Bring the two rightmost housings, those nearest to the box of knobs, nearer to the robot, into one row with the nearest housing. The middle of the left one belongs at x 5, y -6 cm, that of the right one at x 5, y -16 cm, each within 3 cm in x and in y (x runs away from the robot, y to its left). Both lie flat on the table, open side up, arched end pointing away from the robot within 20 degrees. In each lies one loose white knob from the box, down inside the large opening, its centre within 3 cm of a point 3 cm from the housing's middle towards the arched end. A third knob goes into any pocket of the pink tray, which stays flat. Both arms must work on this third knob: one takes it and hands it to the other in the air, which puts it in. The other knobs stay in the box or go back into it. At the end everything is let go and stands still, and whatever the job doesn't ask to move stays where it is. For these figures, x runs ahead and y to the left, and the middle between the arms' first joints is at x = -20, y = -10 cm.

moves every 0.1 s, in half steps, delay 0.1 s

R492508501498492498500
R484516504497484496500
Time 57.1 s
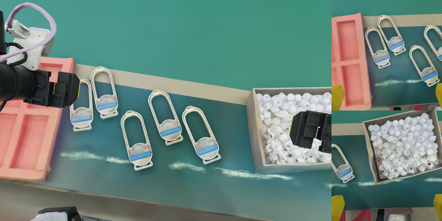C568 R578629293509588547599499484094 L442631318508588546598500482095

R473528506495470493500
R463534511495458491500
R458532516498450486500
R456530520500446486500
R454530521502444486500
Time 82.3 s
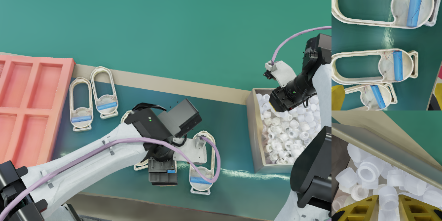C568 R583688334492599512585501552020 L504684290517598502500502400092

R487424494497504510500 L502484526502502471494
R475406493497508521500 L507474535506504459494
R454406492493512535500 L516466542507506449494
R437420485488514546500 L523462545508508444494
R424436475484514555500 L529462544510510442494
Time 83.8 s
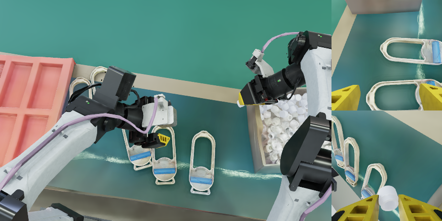C568 R552678328439579493576561524020 L504673309576564506503506400060

R402420492510516539500 L516472530506508459494
R402426490508516541500 L516472530506508457494
R408430491508516539500 L517470532506508459494
R410428491508516541500 L516470530506508461494
R419426495512514539500 L516470526507508463494
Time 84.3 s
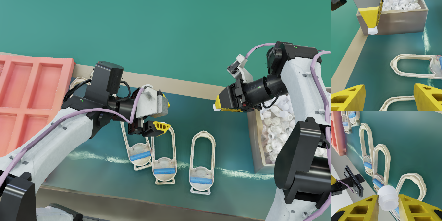C568 R535677324425566495565575514020 L505670315589546507504508400049

R427424498511514537500 L514470524505506467494
R437424501513512533500 L511474521506506471494
R454426503514510526500 L510478517505506477495
R462428501516508524500 L508482513503506479500
R466430501515506522500 L506486511502504484500
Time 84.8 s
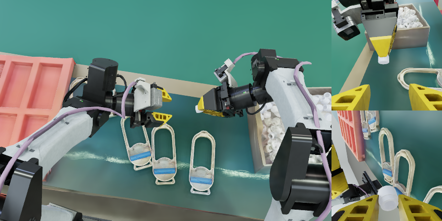C568 R524676323416554498554584506020 L506666319595530506503510401039

R467432499515504520500 L505488509502504486500
R467432497515504518500 L505490509502504488500
R471432496515504518500 L505492509500504488500
R471432494515504518500 L503494510500502488500
R473432496515504518500 L503494510501502490500
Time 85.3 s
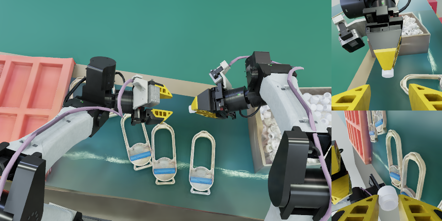C568 R520676322413550500550587503020 L507665320597525506503511401039

R477434497516502516500 L503494508501502492500
R484432498516500514500 L505494507501502494500
R488432500518500514500 L503498506
R492434497518500512500 L503500504
R492436497518498512500 L503502504
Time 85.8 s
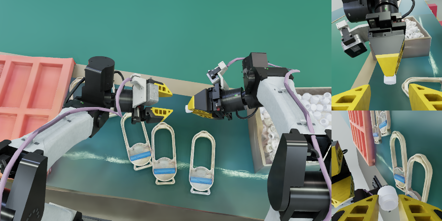C568 R518675322412547501547588501020 L507664321597522506504511401039

R491436495518498512500 L502502502
R493442495516498510500
R495456495513498506500
R497476496507498503500
R498496498
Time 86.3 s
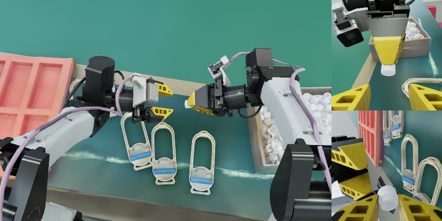C568 R517667322410543505543590508020 L507664321598521505503511401039

R500506498
R500506500
R500506500
R500506502
R500506502
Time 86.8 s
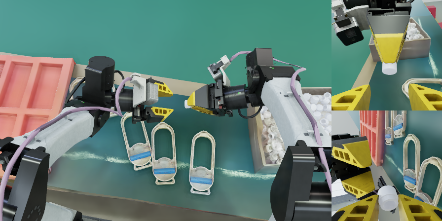C568 R516666322409542504542590509020 L507664321598520505503511401039

R500506502
R501504504
R501504504
R501504504
R501504504 L518506501
R501504504 L534510499
R500504502 L540512500
L541508502
L534502509
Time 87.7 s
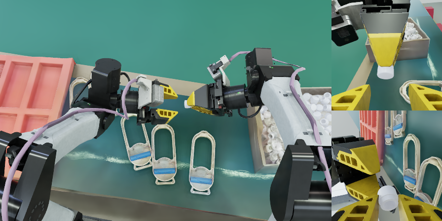C568 R516667322409542504542590509020 L511666320598520503501508400039

L528500512506496499500
L520498511504494499500
L518498512504494501500
L520496509504496501500
L523498509504496501500
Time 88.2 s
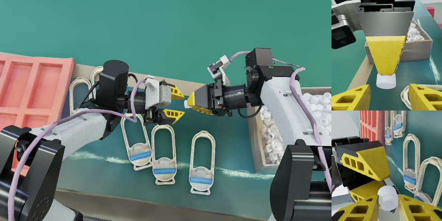C568 R516667322409542504542590509020 L515667321598520504502508400039

L526498510506496499500
L522494513506496499500
L516492512506496499500
L510488513506496499500
L508488513508496499495
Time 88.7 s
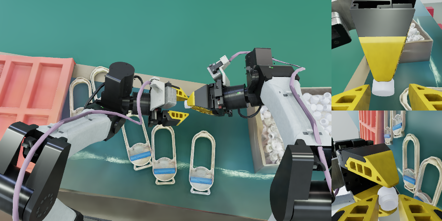C568 R516667322410543504543590508020 L517668320598521503502507400039

L508488511506496501495
L508488511506496501494
L507490509506496499494
L505490507506498499494
L503490506504498499494
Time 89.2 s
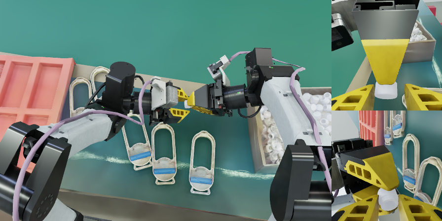C568 R516667322410543504543590508020 L518668321598521505503509400029

L503492504502500500494
L500494502502500500494
L500498500500500500494
L500500498500500500494
L500500498500500500494
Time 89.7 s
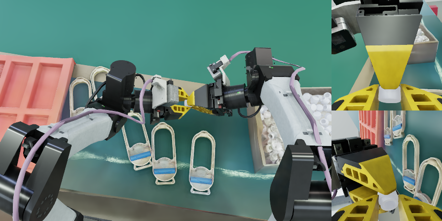C568 R516667322410543504543590509020 L518667322598521506504510401020

L500500498500500500495
L500498498500500500495
L500500498500500500507
hold
hold
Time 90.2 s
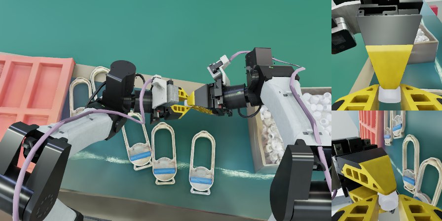C568 R516667322410543504543590509020 L518667322598521506504510401020

hold
R500500498500500500514
R500500498500500500511
R502500498500500500505
hold
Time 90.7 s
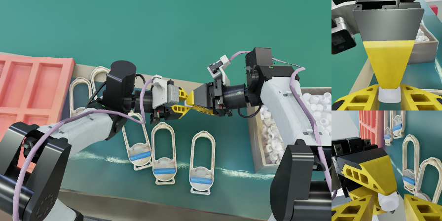C568 R516667322410543504543590509031 L518667322598521506504510401020

hold
hold
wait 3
R528490500 L469494498
R557480500 L441490498
R569482502503504492500 L417494502499500508500
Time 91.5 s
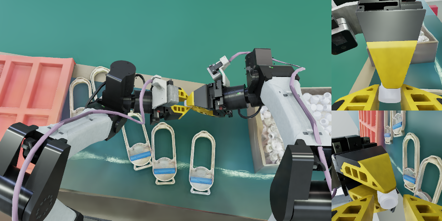C568 R517666321410543503543590509030 L517666322598521506504511401020

R576490507503510481500 L408504505496500517500
R564500499502512473500 L411516503491502523500
R540498498503508477500 L443514496492506517500
R543490502507508477500 L442518492491506520500
R553488505508512475500 L434522491489506524500
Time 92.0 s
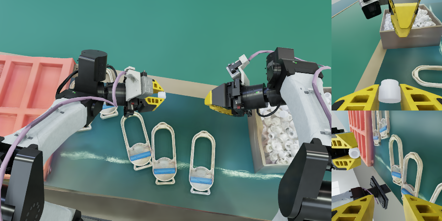C568 R529667322415551508552585506030 L501666327594531512509513401020

R566490507508516471500 L418518504490502528500
R551488507507512477500 L437520501489502522500
R549490507508512475500 L439536495483502523500
R554492508508514473500 L432544494482502527500
R566490511510516468500 L416540506482498531500
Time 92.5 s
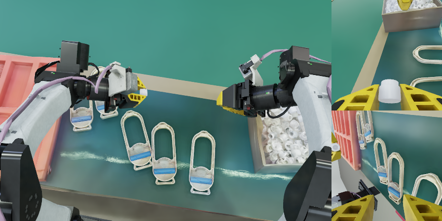C568 R537668323423563513564577504030 L488667329589543513508514401020

R554486510510514474500 L434528503487498522500
R554490510510514474500 L437528497485500522500
R556494512510516472500 L433532495483500525500
R566496513510518468500 L416532508484498529500
R554494510508514475500 L436528501485498522500
